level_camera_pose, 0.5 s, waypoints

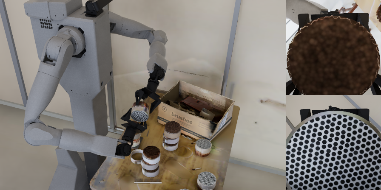R -28 1067 1381, 34 -50 80, 78 63 5, 90. L 7 1024 1382, -33 49 -81, 79 61 5, 90. Camera 1403, 0 56 83, 100 0 0
R493767595534450580578563505090 L502756595467549419579561505090

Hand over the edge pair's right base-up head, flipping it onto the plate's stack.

R488773592534450580578562506090 L503753595467550420579561506070
